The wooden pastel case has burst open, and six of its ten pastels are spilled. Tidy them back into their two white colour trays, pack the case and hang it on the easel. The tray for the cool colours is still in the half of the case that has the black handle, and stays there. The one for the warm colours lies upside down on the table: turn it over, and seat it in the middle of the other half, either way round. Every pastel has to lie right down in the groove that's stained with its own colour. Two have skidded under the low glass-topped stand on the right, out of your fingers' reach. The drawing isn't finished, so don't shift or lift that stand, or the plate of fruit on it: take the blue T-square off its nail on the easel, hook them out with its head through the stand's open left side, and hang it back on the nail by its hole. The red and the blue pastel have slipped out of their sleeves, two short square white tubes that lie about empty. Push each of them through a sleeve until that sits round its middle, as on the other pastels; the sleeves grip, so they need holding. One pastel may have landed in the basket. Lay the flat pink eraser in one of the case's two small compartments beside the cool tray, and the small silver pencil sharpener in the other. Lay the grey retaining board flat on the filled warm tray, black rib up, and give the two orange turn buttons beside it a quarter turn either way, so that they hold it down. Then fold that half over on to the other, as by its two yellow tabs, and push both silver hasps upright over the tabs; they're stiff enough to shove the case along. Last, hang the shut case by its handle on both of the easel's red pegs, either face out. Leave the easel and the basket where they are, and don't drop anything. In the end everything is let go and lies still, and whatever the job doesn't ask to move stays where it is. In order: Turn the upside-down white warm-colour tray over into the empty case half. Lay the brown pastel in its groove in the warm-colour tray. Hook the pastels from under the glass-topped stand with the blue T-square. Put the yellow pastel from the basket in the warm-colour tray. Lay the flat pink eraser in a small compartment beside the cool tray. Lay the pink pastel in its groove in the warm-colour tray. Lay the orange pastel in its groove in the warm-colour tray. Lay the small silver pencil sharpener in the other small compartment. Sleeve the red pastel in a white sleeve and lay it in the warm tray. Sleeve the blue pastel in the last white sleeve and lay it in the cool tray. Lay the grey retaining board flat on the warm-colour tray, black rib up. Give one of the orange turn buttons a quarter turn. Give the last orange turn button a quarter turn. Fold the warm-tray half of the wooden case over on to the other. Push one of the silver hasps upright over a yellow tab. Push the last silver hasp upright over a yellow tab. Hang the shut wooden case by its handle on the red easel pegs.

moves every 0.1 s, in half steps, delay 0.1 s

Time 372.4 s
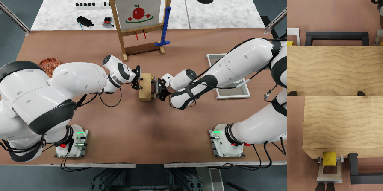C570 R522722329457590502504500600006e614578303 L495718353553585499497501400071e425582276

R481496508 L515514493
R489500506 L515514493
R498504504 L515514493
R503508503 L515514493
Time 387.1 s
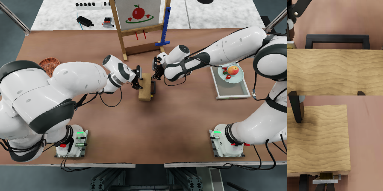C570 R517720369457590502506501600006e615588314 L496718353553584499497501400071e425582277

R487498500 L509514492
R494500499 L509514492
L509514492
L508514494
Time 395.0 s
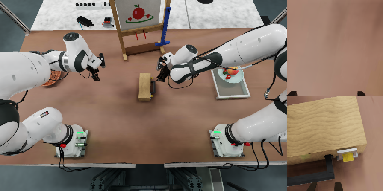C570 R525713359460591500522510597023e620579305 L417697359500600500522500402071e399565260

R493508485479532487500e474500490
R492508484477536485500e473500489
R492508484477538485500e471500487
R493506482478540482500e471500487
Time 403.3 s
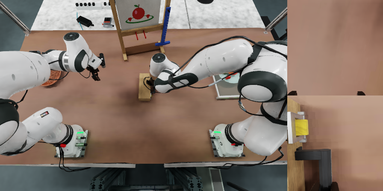C570 R520724350505600501600495501014e594585296 L417697359500600500522500403071e398565261

R500454500501466460490
R494450502502462459490
R488450505502462459490
R488454507505460459490
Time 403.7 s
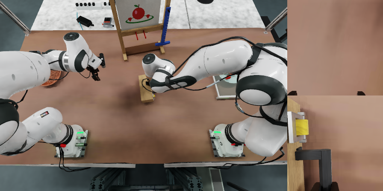C570 R522718349525597506595475517014e591586294 L417697359500600500522500403071e398565261

R488454510505460459490
R489456512508458460490
R490456510508458460490
R495458509510460458490
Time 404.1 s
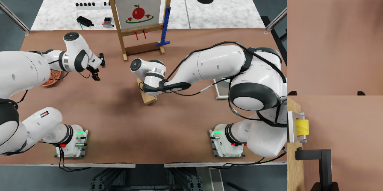C570 R521713349540590519584456532014e586589291 L417697359500600500522500403071e398565261

R496458508511460460490
R496460508512460459490
R498460510514460460490
R496460517517462460490
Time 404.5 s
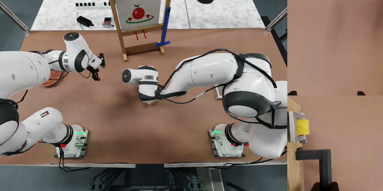C570 R520709350550579537567438541014e581591287 L417697359500600500522500403071e398565261

R495460522518462459490
R491456536519462461490
R490454547522464461490
R487446563523464462490
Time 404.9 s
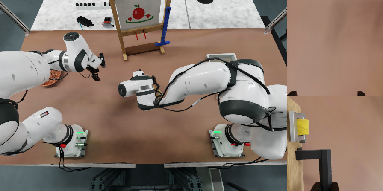C570 R518705354552564556547423544014e577594283 L417697359500600500522500403071e398565261

R481440575528466464490
R476430584529466466490
R473422590530468467490
R479430566522478477490
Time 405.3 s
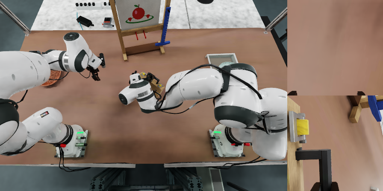C570 R515700365547547574528412538014e574596282 L417697359500600500522500403071e398565261

R479430566523480478490
R475426573525478477490
R475432564522480479490
R475434570523478481490
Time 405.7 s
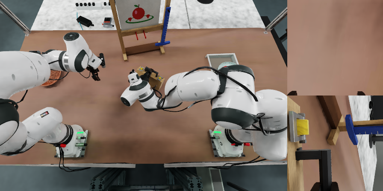C570 R513695373542536583519407531014e573598281 L417697359500600500522500403071e398565261

R471432578526476481490
R475436570524480482490
R479436575528480484490
R475434580531478485490
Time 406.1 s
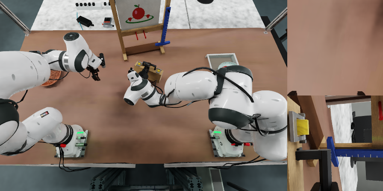C570 R508690385531522592508403521014e572600282 L417697359500600500522500403071e398565261

R478440568530482489490
R479440572531478490490
R476438577536476491490
R480444561531482493490
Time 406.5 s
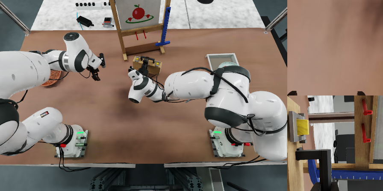C570 R505686394520510598502401510014e571601283 L417697359500600500522500403071e398565261

R484446562522480495490
R482446559514480499490
R480442561512478498490
R491442549510486500490
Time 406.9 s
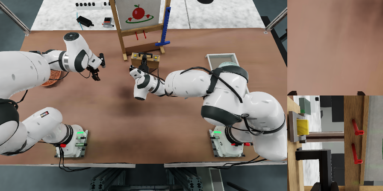C570 R501685403505503600500400503014e571603285 L417697359500600500522500403071e398565261

R496446545507486499490
R498450541506486501490
R498450538506484501490
R502448534507488502490
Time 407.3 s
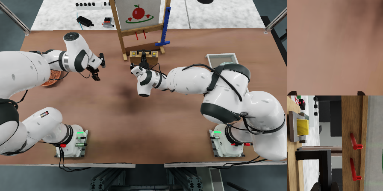C570 R498685407496503600499400503014e571603286 L417697359500600500522500403071e398565261

R505446532507490502490
R506444523507494502490
R506442523507488502490
R505442525507484502490
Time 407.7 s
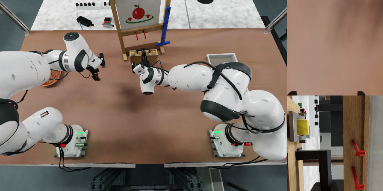C570 R498685410489503599499400503014e572603288 L417697359500600500522500403071e398565261

R508442522507486502490
R512440521505490503490
R510440518505490503490
R509438514505494503490
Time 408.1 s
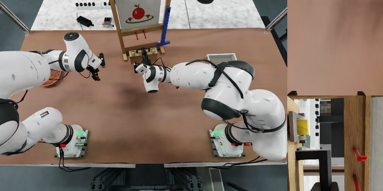C570 R497686412480503598499400503014e573602289 L417697359500600500522500403071e398565261

R509438511507498502490
R509438511507502502490
R506438511508502504490
R506438511508502504490
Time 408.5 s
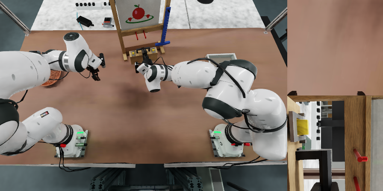C570 R497685412478504597498400504014e574600289 L417697359500600500522500403071e398565261

R506438511508504504490
R508444509507504502490
R509458508506504501490
R508478504
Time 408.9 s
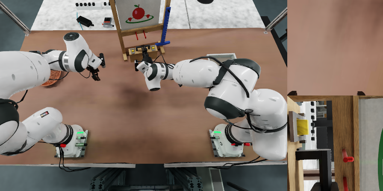C570 R498678413479501598501400501014e576598288 L417697359500600500522500403071e398565261

R506496501
R502506499
R497510500
R494506499
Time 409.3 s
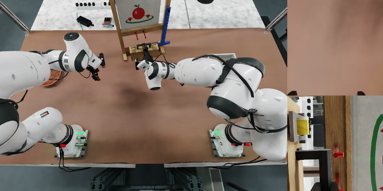C570 R499677413480501598500400501014e576597288 L417697359500600500522500403071e398565261

R492504499
R493504501
R494504502
R495504504
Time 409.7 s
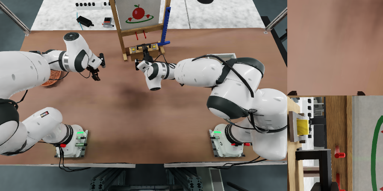C570 R499678413479501598499400501014e576597288 L417697359500600500522500403071e398565261

R497504505
R497504505
R495492507501498502490
R495480509504498502490
R492466512505496503490
R493458514507496502490
R494456515507494502490
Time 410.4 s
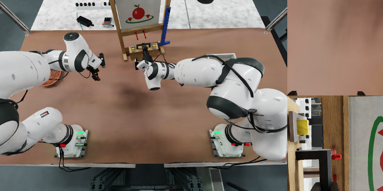C570 R498675414479498598500400498014e576597288 L417697359500600500522500403071e398565261

R496456517507494502490
R498462517504496502490
R500468516
R497474515
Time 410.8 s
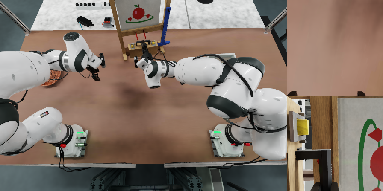C570 R497671416479495598501400495014e577597289 L417697359500600500522500403071e398565261

R497480515
R496484517
R495488519
R494490521
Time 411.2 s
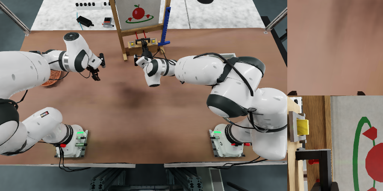C570 R497669418479494598502400494014e577597290 L417697359500600500522500403071e398565261

R491494520499494498490
R491496515499494498490
R490500510
R491502508
